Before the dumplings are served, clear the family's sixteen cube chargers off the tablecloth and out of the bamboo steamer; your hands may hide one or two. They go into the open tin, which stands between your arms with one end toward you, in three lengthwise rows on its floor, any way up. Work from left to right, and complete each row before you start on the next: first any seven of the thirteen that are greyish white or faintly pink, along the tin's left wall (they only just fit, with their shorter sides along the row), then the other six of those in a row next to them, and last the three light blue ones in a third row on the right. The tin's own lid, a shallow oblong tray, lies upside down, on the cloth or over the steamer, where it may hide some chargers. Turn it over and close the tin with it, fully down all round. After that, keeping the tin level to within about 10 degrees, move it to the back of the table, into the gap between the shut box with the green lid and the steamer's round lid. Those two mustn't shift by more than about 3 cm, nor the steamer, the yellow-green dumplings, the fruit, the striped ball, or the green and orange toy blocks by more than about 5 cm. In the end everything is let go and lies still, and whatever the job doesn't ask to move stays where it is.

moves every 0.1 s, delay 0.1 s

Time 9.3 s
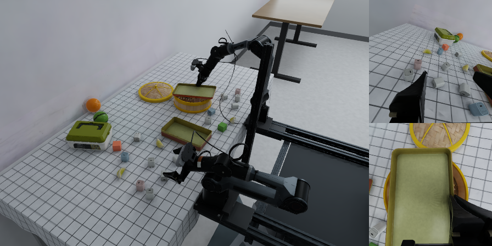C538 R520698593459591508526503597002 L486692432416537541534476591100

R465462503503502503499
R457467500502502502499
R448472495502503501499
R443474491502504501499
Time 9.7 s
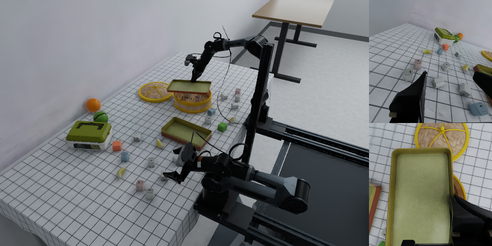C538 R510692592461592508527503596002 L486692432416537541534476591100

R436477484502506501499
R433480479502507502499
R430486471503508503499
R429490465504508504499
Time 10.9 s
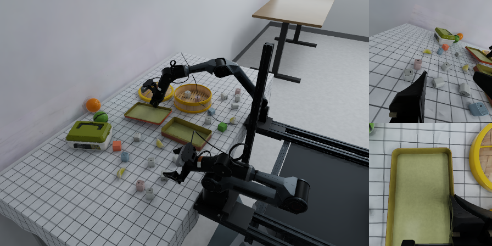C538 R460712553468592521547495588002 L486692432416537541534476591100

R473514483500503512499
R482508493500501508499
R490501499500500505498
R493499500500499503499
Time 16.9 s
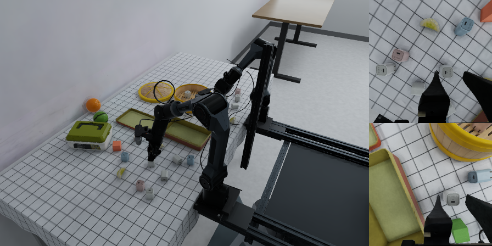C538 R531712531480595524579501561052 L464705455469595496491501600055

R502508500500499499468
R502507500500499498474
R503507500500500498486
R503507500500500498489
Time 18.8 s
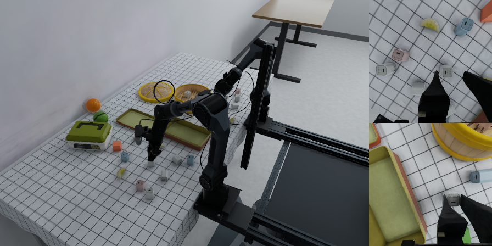C538 R531712531481595524578500562029 L464705455469595496491501600055

R462449483500494501490
R450452477499491501490
R438463472500488501490
R432471470500487500490
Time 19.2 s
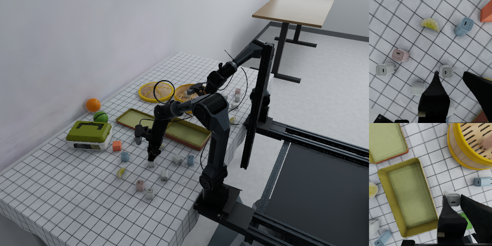C538 R518699524478595523573501568029 L464705455469595496491501600055

R430482471500486500490
R431489473500485500490
R439500477500486501490
R445508480500486501490
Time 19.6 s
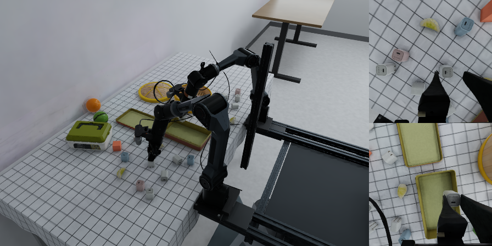C538 R495696514476595519562500579029 L464705455469595496491501600055

R459511486499490501490
R470511490499492501490
R483504495499496502490
R490497498499498503490
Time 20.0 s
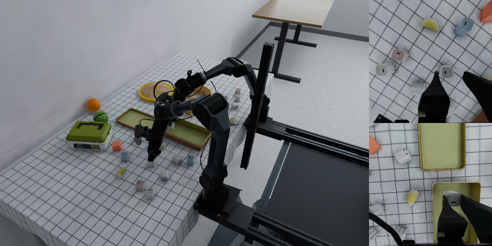C538 R483704509476595518552497585029 L464705455469595496491501600055

R493491499498499503490
R494488499498500504490
R495488500498500503490
R495488500498500503490
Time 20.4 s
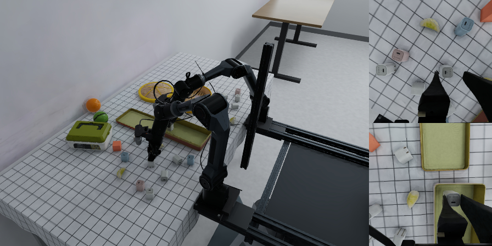C538 R482705509476595517551497586029 L464705455469595496491501600055

R495488500498500503490
R495489500498500503490
R497490499
R498492499
R499494499
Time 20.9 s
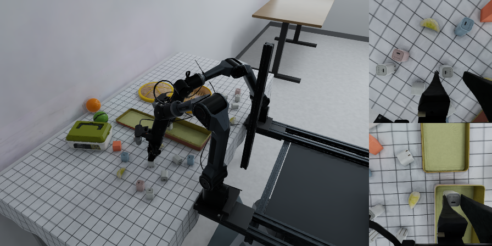C538 R481704509474595516552499586029 L464705455469595496491501600055

R499497499
hold
hold
hold
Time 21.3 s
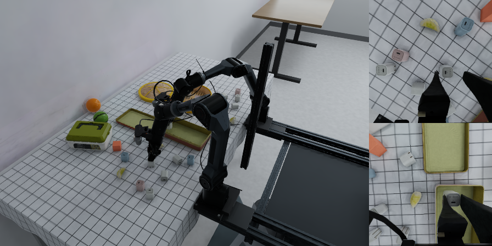C538 R481702509473595516552500586029 L464705455469595496491501600055

hold
R500504500 L501505500
R500507500 L501510500
R499513501 L501518500
R500520502501501500490 L502524500501500500500
R500524503 L502524500
R500526503502502500490 L502521501
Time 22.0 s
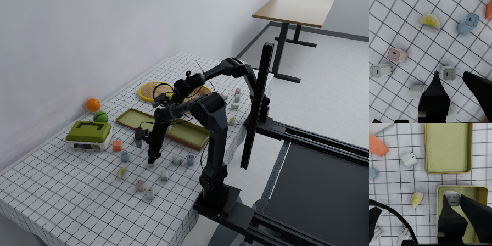C538 R480704508471595514551502586029 L464710455469595496491501600055

R498523504 L502513500501500500488
R496520504 L502508500501500500488
R497515503 L502504499501500500468
R498511504 L502503499500500499474
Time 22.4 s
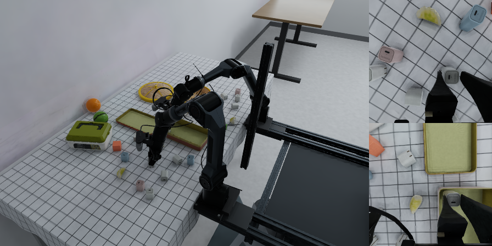C538 R479709508471594515552503585029 L464713456469595497491500600037

R498508503 L503503498500500499486
R498506503 L503503498500500499488
R499506503 L502503498500500499488
R500507503 L502503498500500499488
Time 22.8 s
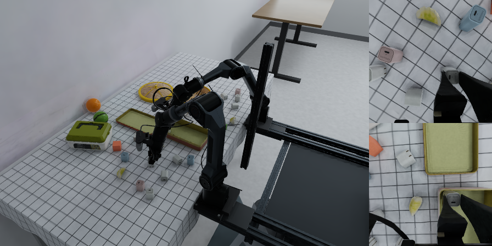C538 R479710508471594515552502585029 L464713456468595497491500600029

R500506503 L502503499
R500504502 L502503499
R500502501 L502502499
R501501501 L502502499
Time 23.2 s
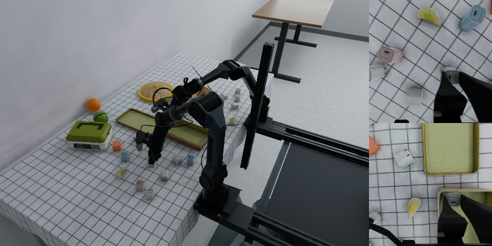C538 R479711509471594516552501585029 L464713456468595497491500600029

L502502499
L502502499
L502502499
L502502499
L502502499
R501501500500500500514 L502493499
R501501500500500500506 L502484498
R501496500 L502470503500501500490
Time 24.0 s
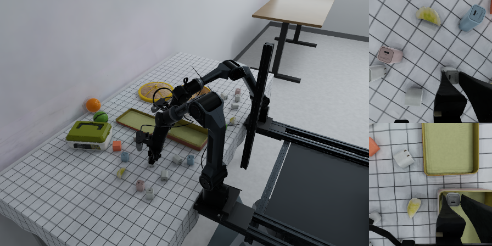C538 R479711509471594516552501585035 L464713456469595498492500600029

R500491500 L501458509500502500490
R501477507 L499458520501506502490
R502464513500499500500 L500464528501509502490
R505458530499498499500 L504472535501512501490
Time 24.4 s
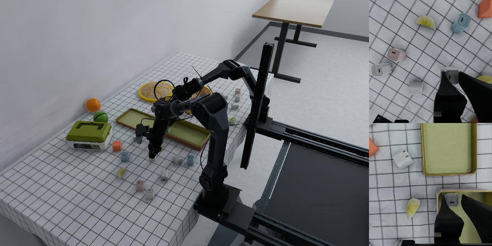C538 R479710510472594517552500585035 L465705458470595497495502600029

R508458544 L505475541501513501490
R515465559499498498504 L509479546501515501490
R522472568499497497500 L512482549501516501490
R532479573499497497509 L516484550500517500490
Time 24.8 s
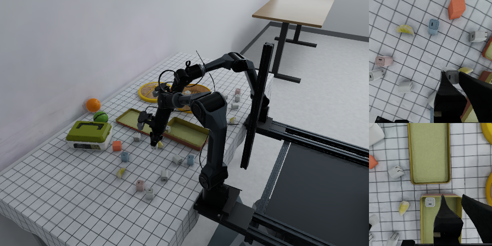C538 R481697526473595517552500585037 L467699472469595503511500599029

R538481575498497498508 L519486551500518500490
R544486570498497500511 L522489550500517500490
R546489566498496502507 L525491549501517501490
R548495556499497503506 L526493546501516501490
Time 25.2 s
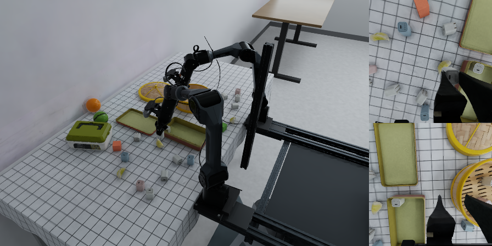C538 R495693553477596515551498586051 L474698487471595508530501595029

R548500550500497503500 L526495543501515501490
R544506538500498504500 L524499537501513500490
R540511531500498504500 L523503533501512500490
R528513520500498504500 L517505525501509500490
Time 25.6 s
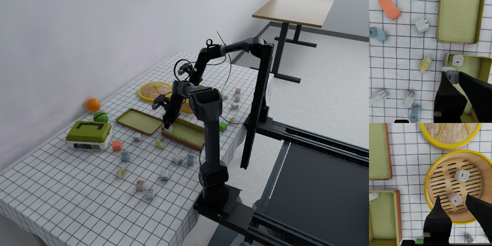C538 R512694570477596515550499586055 L483700500473595512546502589029

R519513513501499504500 L513505521502507501490
R507507505500499504500 L506501515503504501490
R501502501500499504500 L502497511503502501490
R497497499500499504500 L500494507503501501490
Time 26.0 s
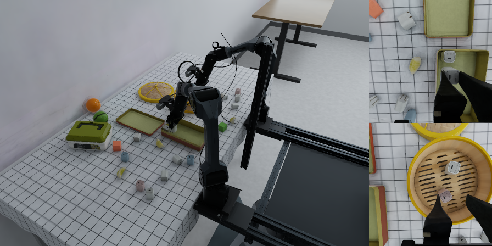C538 R519699575476596515550499587055 L487704504474596513552502585029

R496496498500499503500 L500493506
R496496498 L500493505
R497496498 L500493504
R497496498 L500493504
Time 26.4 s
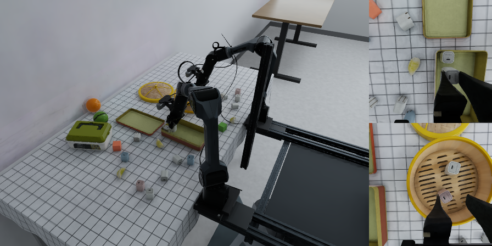C538 R519699575475596515549499587055 L487704505474596514552501585029

R498497498 L500494504
R499499499 L499494504
L499494503
L499495502
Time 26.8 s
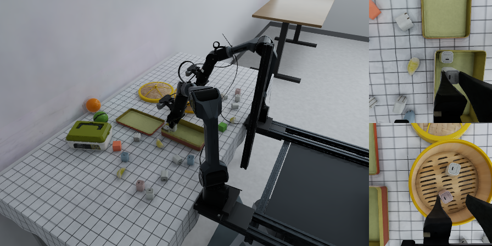C538 R519699575473595515549500587055 L487703505474595515553501585029

L499497501
L499498500
L500498500
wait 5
R500501500500508500500 L500504499
R500502499499515500500 L500508500
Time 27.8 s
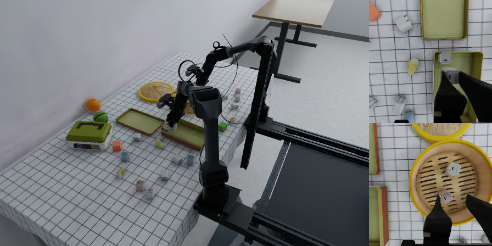C538 R519699574473595515550501587055 L487703506474595516553500585029

R501503499499528500500 L500514500
R502504500499537500500 L500521500500501501490
R502506500499545499500 L500527499
R503507501499549498500 L500530499
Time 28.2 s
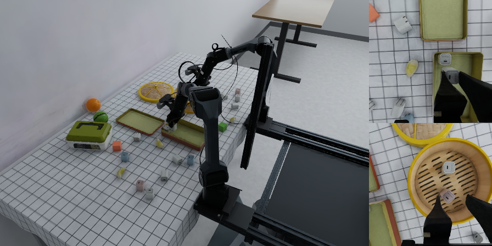C538 R519699573477595521573502568055 L487704506473595518554500584029

R504507501499550498500 L498526499
R505507502499549498500 L497521499499500500490
R505508502500541497500 L496516498
R504509502500533497500 L495513497
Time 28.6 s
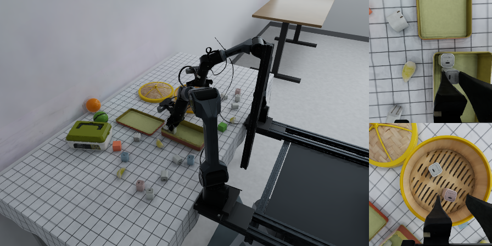C538 R519701573491596528598503522055 L486709507472594518555500584029

R504513502501520497500 L496511496
R503517503501511497500 L498510496
R503518503501504497500 L498510496
R503520503501502497500 L497510495
